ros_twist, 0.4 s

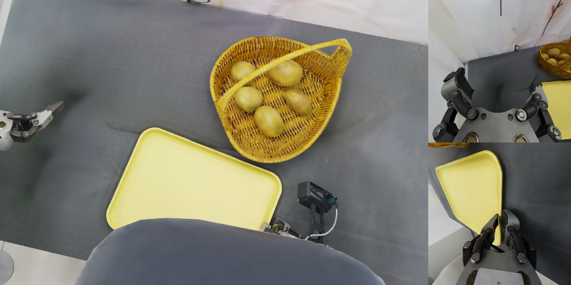R 217 -85 12, 30 52 -80, -13 -81 -57, 6. L 350 357 229, 93 -23 -28, -24 -97 0, 121. Camera 191 13 1034, 16 4 -99, 23 -97 0

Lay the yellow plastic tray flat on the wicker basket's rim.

right_twist: {linear: {x: -0.004, y: 0.001, z: 0.013}, angular: {x: 0.11, y: -0.03, z: 0.00}}
right_gripper: {position: 0.000}
left_twist: {linear: {x: 0.000, y: 0.000, z: 0.000}, angular: {x: 0.00, y: 0.00, z: 0.00}}
left_gripper: {position: 0.121}
